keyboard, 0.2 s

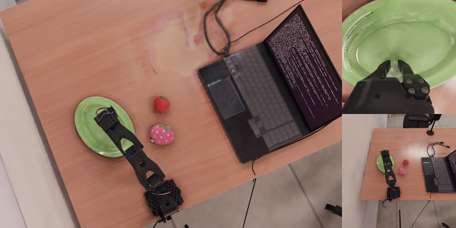R -197 1565 303, 0 100 -1, -53 1 85, 11. Camera 1587, 0 98 21, 100 0 0

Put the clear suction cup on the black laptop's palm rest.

-
